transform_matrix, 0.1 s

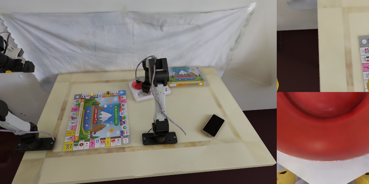R 401 -324 20, -2 -1 -100, 87 -48 -1, 59. L 275 390 328, 52 0 -85, -1 -100 0, 94. Camera -437 -198 863, 70 -4 -72, -5 -100 1
right matrix: 0.484 0.875 -0.021 0.401 0.875 -0.484 -0.009 -0.324 -0.018 -0.014 -1.000 0.020; gripper: 0.059
left matrix: 0.854 -0.010 0.521 0.275 -0.011 -1.000 -0.002 0.390 0.521 -0.004 -0.854 0.328; gripper: 0.094

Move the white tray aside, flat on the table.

right matrix: 0.492 0.871 -0.018 0.400 0.871 -0.492 -0.006 -0.324 -0.014 -0.013 -1.000 0.017; gripper: 0.058
